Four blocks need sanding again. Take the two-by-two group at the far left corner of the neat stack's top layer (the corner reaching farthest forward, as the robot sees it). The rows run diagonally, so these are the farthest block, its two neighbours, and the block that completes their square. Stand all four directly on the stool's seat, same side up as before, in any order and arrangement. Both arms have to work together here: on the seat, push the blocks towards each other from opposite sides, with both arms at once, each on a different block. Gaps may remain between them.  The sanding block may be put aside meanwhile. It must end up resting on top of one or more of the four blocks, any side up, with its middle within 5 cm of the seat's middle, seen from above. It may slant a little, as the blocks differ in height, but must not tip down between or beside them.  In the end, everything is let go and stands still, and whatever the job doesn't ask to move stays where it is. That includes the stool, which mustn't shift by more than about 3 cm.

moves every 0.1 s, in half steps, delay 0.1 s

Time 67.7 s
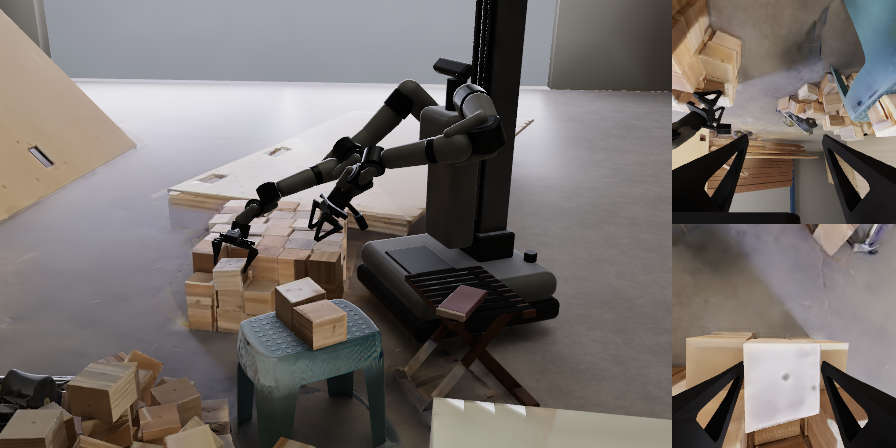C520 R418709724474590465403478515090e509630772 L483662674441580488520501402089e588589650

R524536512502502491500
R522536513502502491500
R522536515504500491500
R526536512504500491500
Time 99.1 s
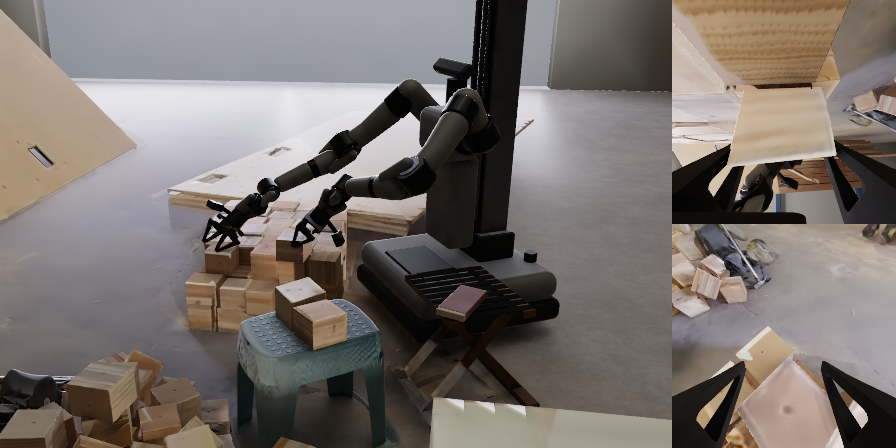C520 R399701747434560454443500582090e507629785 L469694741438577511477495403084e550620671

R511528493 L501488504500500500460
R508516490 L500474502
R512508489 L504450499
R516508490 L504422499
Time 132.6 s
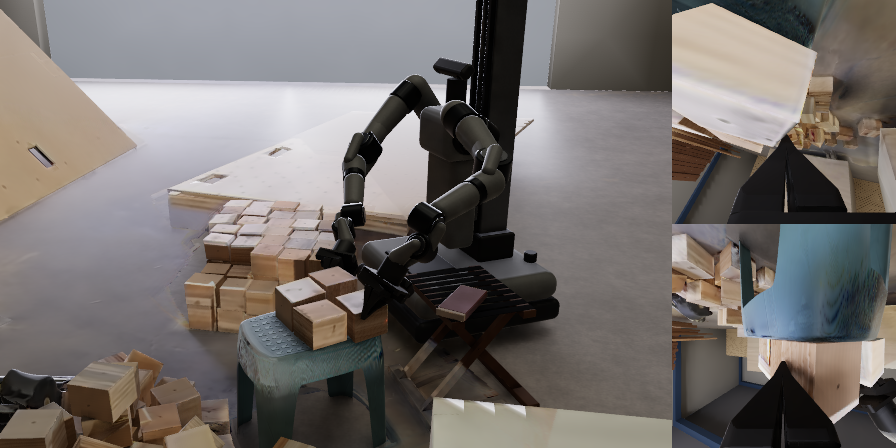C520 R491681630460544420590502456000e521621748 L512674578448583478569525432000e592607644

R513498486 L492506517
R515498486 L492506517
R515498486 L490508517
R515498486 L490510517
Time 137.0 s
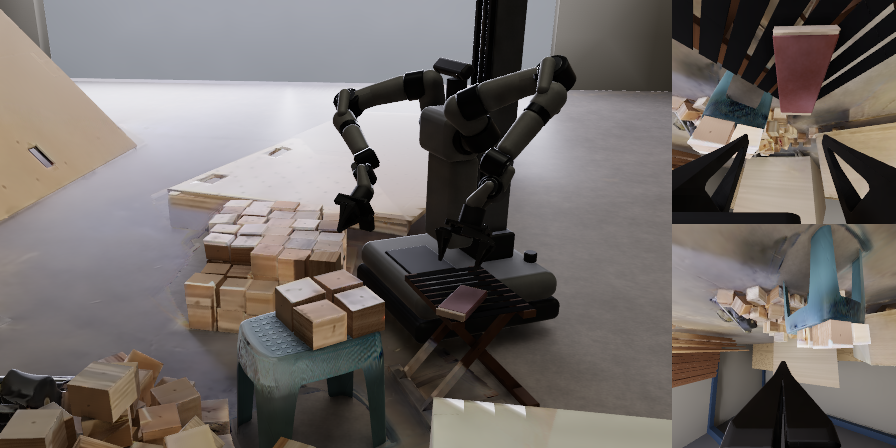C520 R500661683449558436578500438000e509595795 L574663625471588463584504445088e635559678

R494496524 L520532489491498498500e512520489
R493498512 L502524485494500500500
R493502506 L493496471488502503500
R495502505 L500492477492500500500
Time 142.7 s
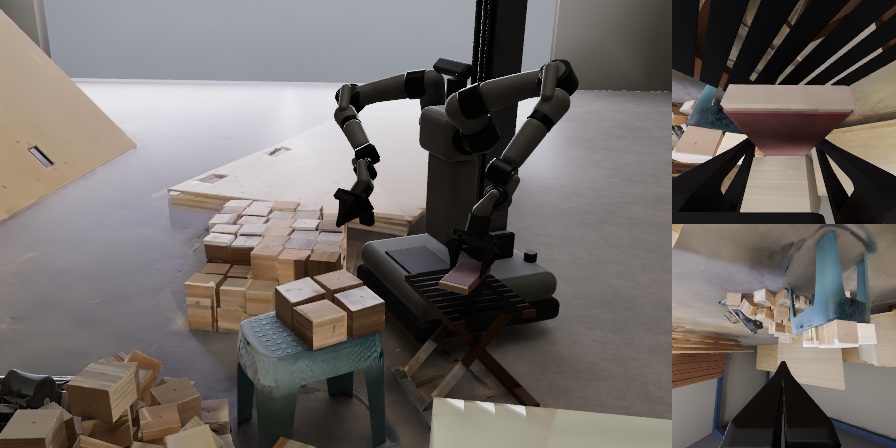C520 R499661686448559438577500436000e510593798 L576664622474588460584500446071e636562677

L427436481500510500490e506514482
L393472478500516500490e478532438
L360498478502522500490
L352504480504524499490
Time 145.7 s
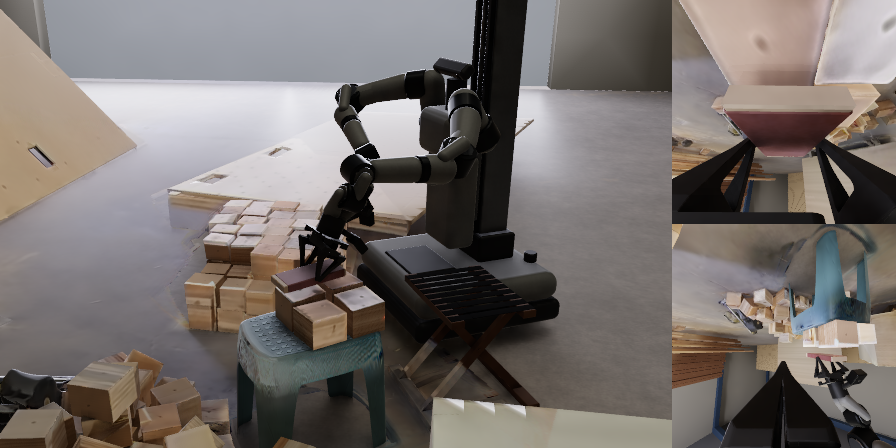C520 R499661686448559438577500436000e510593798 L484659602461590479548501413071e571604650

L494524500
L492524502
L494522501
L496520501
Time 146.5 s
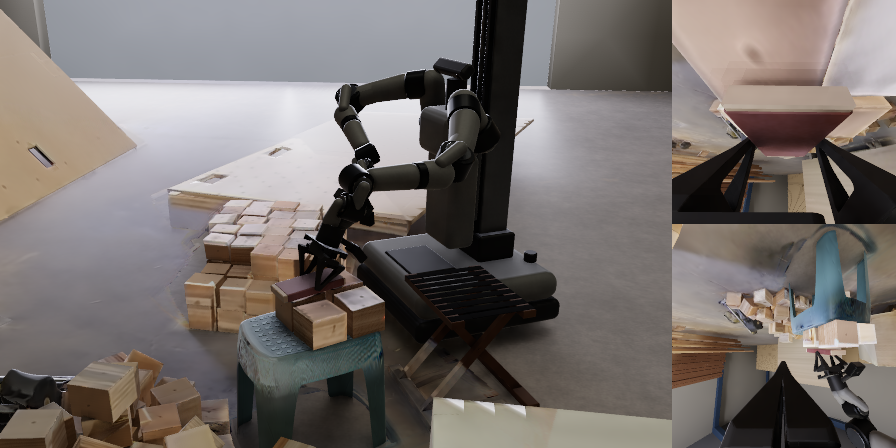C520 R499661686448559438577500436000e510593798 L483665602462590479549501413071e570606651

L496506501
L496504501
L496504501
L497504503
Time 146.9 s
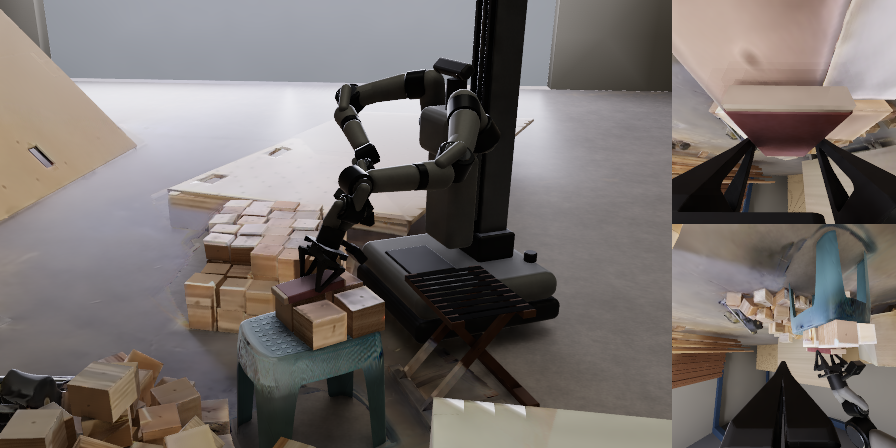C520 R499661686448559438577500436000e510593798 L483666602462590479549501413071e570606651

L499504502
L500502500
hold
hold
L500500500498498499520
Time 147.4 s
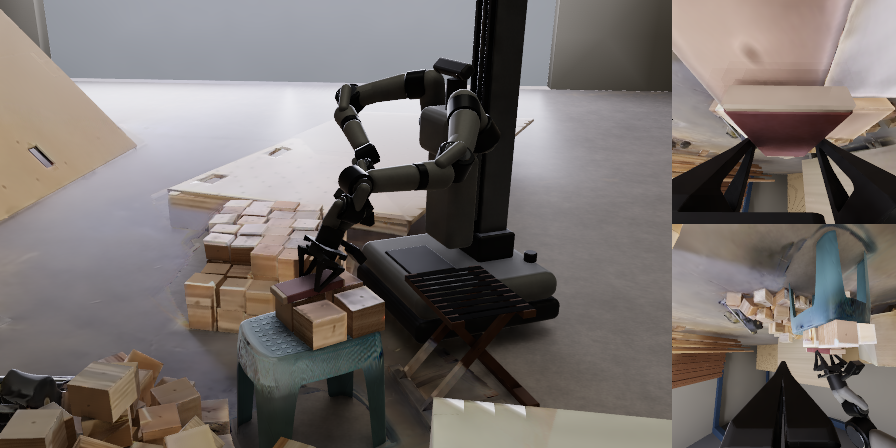C520 R499661686448559438577500436000e510593798 L483666602461590479549501413071e570606651

L498500500500498500520
L498498500500500500519
L502502500500500500505
L503502497
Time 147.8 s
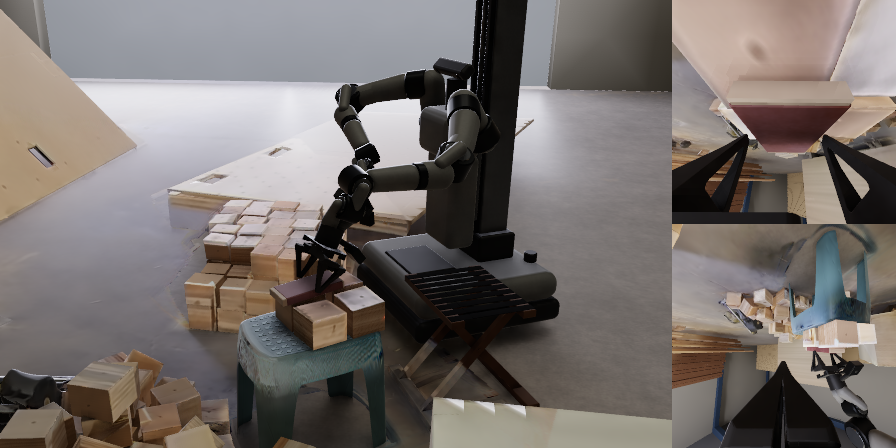C520 R499661686448559438577500436000e510593798 L482665602461589479549501413088e570606651

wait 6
L504488501
L507474504
L514456505
L522446507
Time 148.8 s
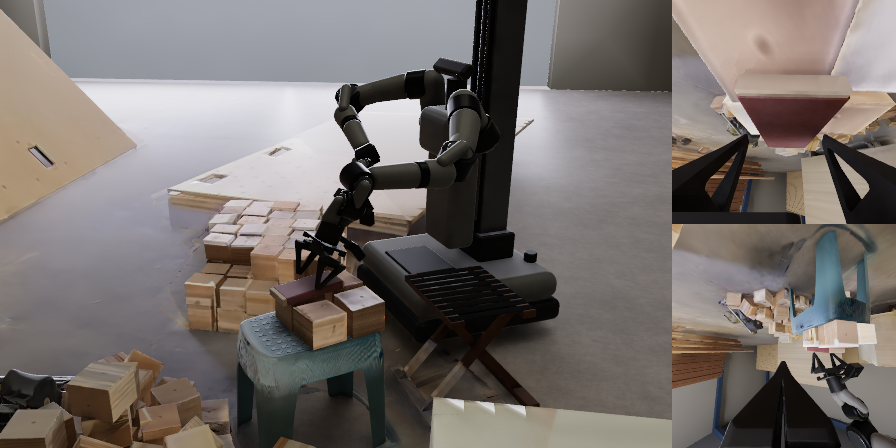C520 R499661686448559438577500436000e510593798 L483662603460589479549502413088e573604649

L535442514
L548446519
L566452524
L578450523
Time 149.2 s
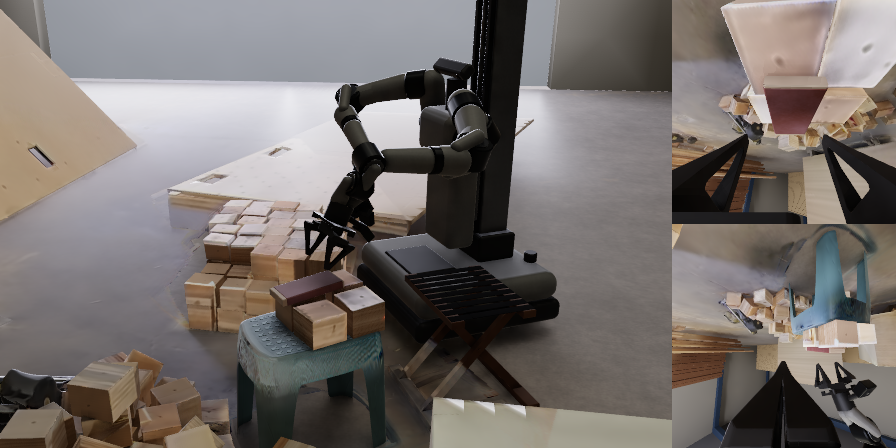C520 R499661686448559438577500436000e510593798 L491652609460590481548502412088e584596647

L579444525
L578444521
L558458516
L539470509
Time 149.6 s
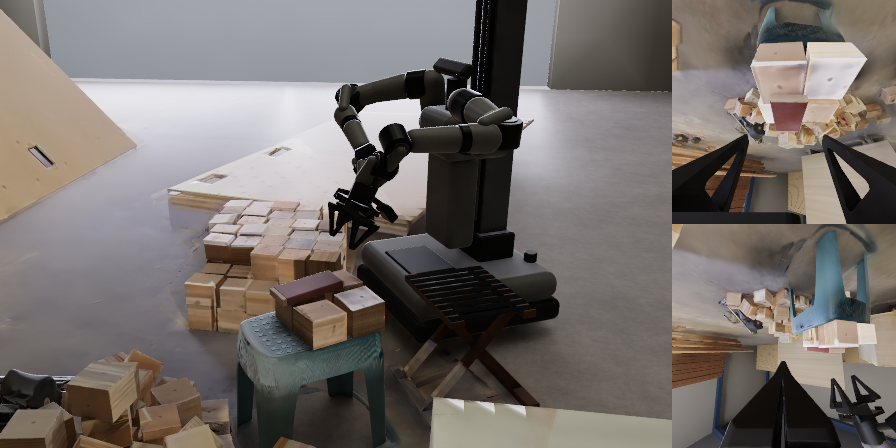C520 R499661686448559438577500436000e510593798 L504642615461590480549502413088e598586647

L519486501
L507496502
hold
hold
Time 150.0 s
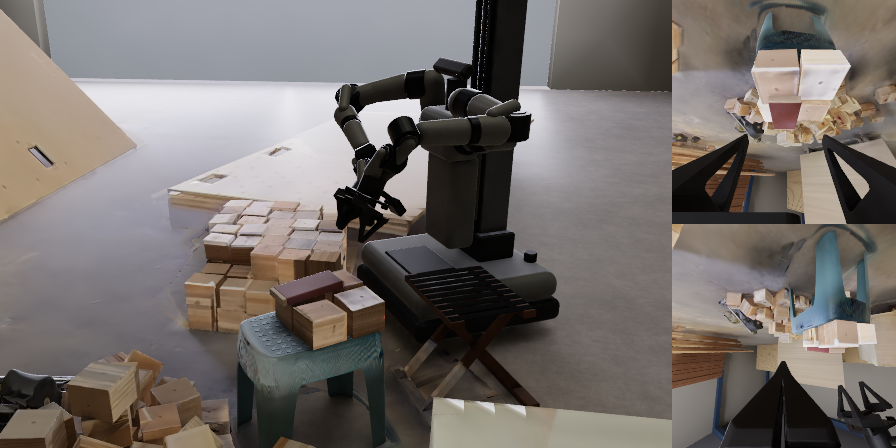C520 R499661686448559438577500436000e510593798 L506641616461589479549501413088e602583648

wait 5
R500500500500500500540
R500500500500500500540
R500500500500500500540
R500500500500500500540
R500500500500500500540
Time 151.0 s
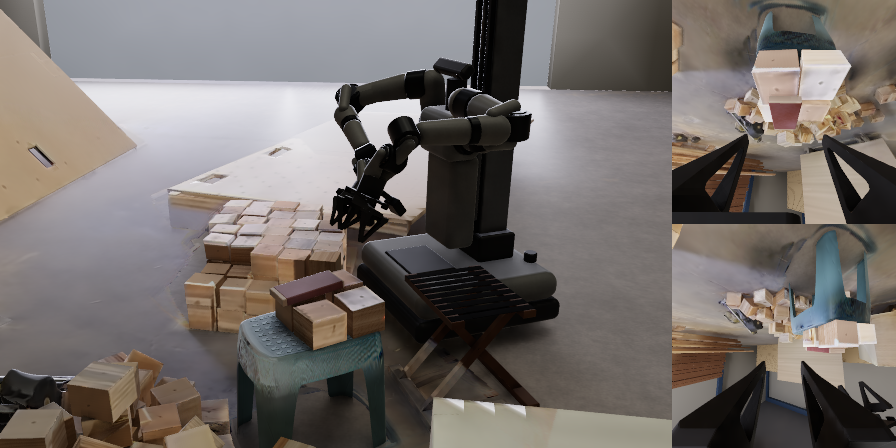C520 R499661686448559438577500436055e510593798 L506641616461589479549501413088e602583648

R500500500500500500534
R500500500500500500517
R500500500500500500506
hold
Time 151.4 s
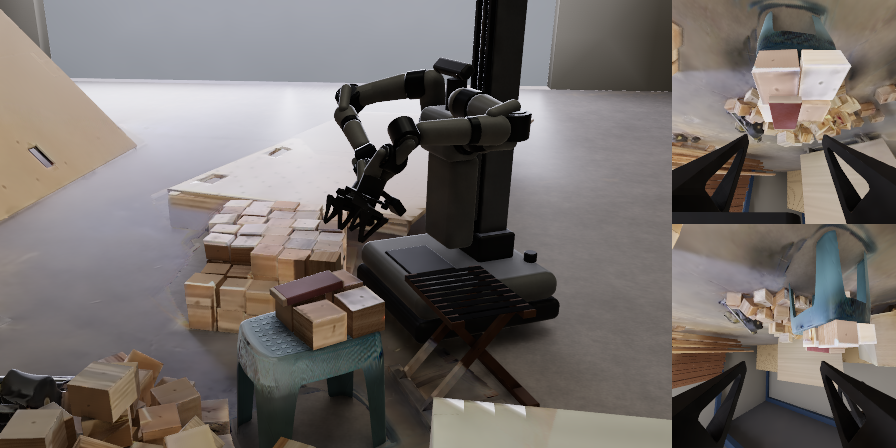C520 R499661686448559438577500436088e510593798 L506641616461589479549501413088e602583648

hold
hold
hold
hold
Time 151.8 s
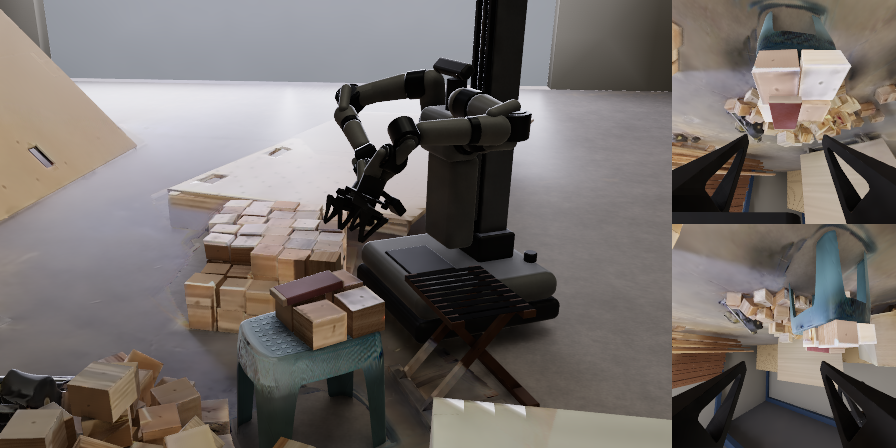C520 R499661686448559438577500436088e510593798 L506641616461589479549501413088e602583648

hold
hold
hold
hold
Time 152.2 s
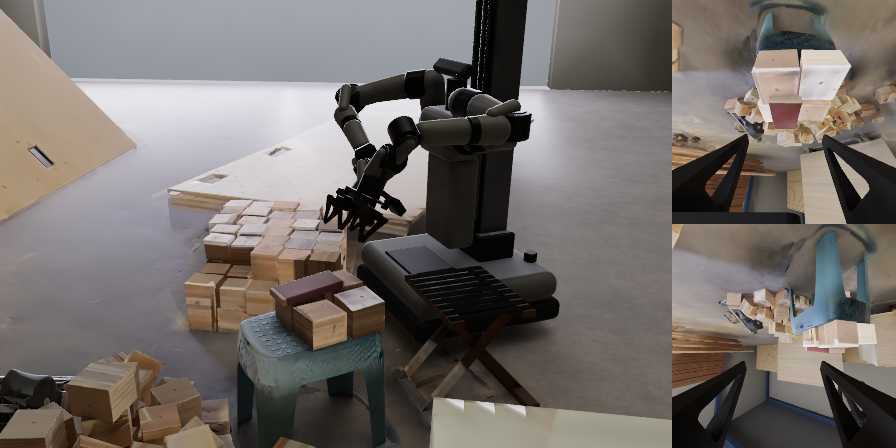C520 R499661686448559438577500436088e510593798 L506641616461589479549501413088e602583648

hold
hold
hold
hold
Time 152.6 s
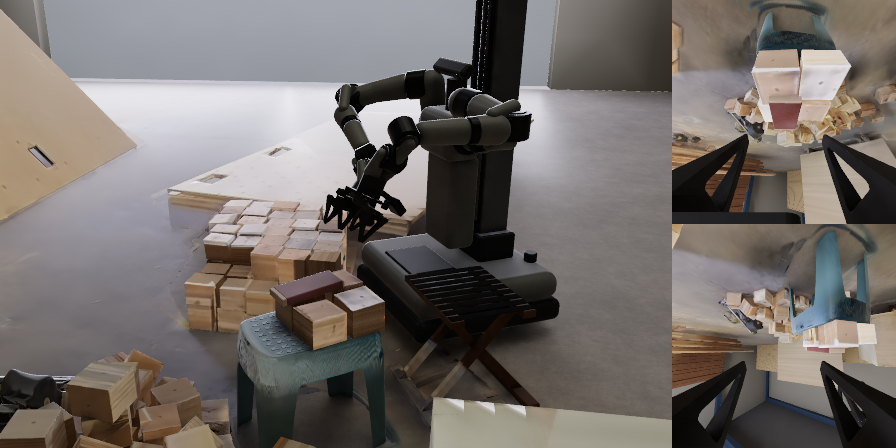C520 R499661686448559438577500436088e510593798 L506641616461589479549501413088e602583648

done
